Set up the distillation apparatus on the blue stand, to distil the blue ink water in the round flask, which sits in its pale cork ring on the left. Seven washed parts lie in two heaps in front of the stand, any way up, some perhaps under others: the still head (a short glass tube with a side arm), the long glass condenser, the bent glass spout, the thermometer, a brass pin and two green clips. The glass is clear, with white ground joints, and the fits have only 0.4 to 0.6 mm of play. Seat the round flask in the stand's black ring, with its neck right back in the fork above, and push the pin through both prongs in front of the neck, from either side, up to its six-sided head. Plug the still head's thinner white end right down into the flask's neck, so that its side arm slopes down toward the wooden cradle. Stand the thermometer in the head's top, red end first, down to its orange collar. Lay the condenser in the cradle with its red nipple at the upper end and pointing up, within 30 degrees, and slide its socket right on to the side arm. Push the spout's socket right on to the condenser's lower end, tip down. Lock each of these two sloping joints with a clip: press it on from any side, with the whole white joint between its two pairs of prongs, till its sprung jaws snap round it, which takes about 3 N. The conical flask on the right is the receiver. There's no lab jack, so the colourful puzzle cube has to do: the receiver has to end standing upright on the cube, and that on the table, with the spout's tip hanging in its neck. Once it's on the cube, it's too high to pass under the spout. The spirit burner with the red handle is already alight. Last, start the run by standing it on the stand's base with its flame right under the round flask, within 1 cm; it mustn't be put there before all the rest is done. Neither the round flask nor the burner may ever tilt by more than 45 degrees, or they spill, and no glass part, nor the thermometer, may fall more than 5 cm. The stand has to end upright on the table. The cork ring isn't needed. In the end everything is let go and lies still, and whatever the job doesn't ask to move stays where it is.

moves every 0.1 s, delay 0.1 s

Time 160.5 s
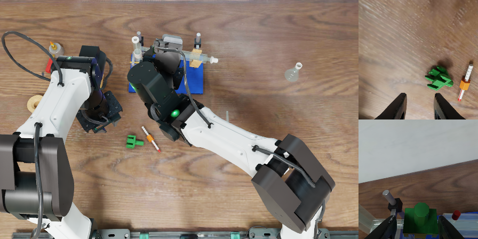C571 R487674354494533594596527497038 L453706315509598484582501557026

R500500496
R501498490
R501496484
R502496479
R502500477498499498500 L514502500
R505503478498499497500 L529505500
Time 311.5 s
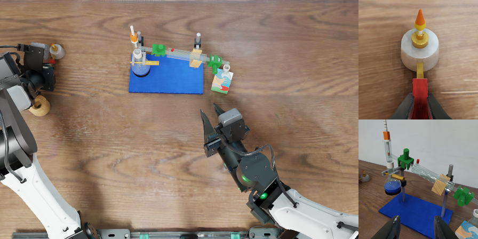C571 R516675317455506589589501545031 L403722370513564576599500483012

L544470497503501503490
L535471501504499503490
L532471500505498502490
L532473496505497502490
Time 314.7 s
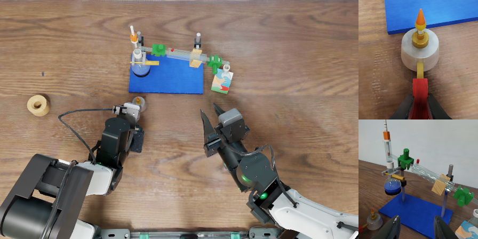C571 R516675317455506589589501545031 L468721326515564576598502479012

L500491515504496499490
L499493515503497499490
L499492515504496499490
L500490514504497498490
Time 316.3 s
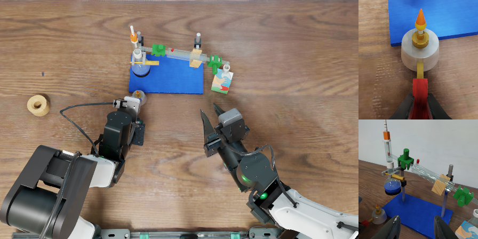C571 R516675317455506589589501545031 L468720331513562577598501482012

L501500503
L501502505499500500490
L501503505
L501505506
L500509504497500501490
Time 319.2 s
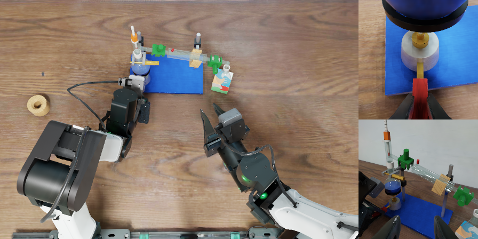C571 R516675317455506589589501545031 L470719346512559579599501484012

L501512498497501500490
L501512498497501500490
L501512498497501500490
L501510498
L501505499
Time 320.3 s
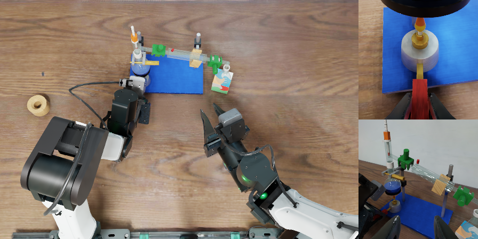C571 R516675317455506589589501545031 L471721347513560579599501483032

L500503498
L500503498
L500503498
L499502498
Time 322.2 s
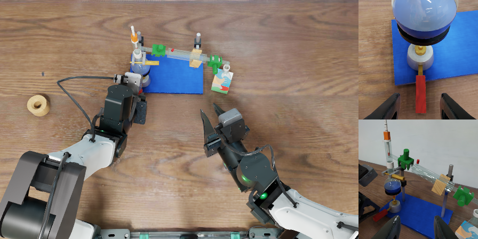C571 R516675317455506589589501545031 L468706340513564576599501483041

L491430489506504499510
L493424491507504499505
L494421492508505499500
L493430490508505499500
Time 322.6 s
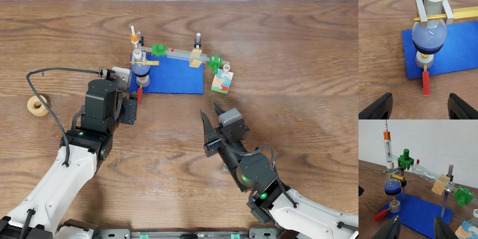C571 R516675317455506589589501545031 L464687334514565575598500481050

L493439490507506499500
L492472486505506499500
L491499483504507500500
L492524480502507500500
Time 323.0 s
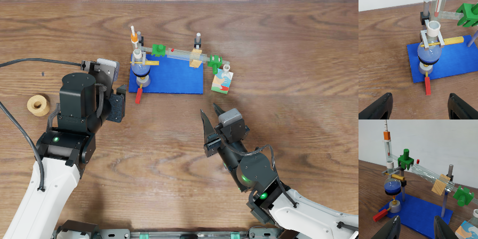C571 R516675317455506589589501545031 L461674332517561577598500478050

L494539480500507501500
L496539482500507500500
L498529486501506500500
L498522488502505500500
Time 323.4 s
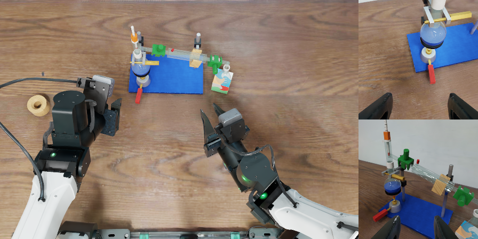C571 R516675317455506589589501545031 L457685327521561577597500474050

L499519491502504500500
L498518491501504500500
L499517492501503500500
L499516493501503500500
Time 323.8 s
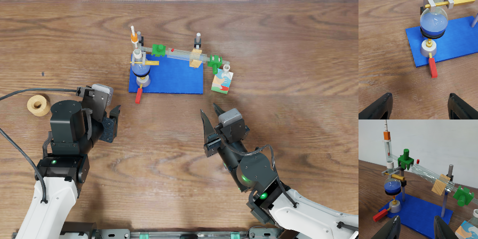C571 R516675317455506589589501545031 L456689325523559578596501471050

L500516493
L499516493
L499516493
L499516493499503500500
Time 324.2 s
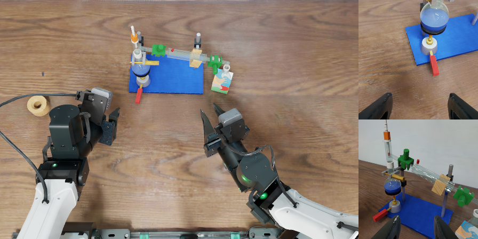C571 R516675317455506589589501545031 L455692325524557578596501470050

L500514494
L501511494
L502508494
L502507495
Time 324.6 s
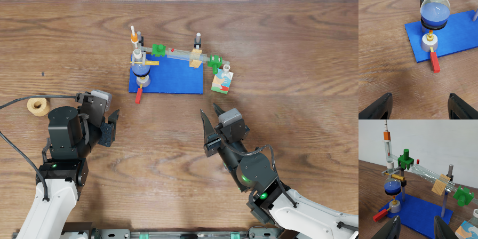C571 R516675317455506589589501545031 L455694324525558578595501469050

L502507495
L501507495
L501506496
L501503498
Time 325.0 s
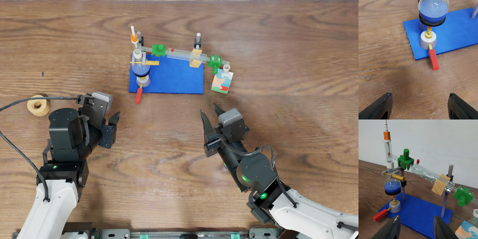C571 R516675317455506589589501545031 L455696324525558577595501468050

hold
hold
hold
hold
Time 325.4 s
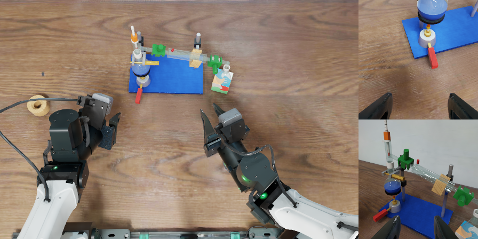C571 R516675317455506589589501545031 L455696323526558577595501468050

hold
hold
hold
hold
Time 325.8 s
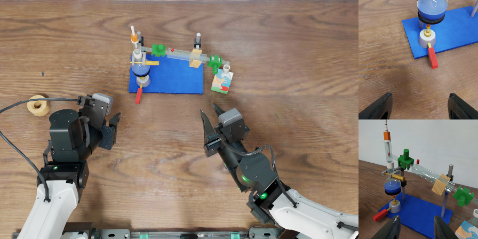C571 R516675317455506589589501545031 L455696323526558577595501468050

hold
hold
hold
hold
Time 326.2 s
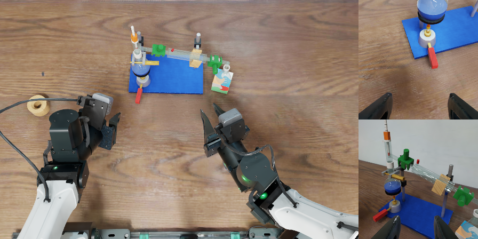C571 R516675317455506589589501545031 L455696323526558577595501468050

hold
hold
hold
hold
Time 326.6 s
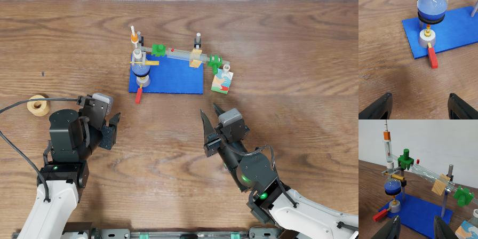C571 R516675317455506589589501545031 L455696323526558577595501468050

done
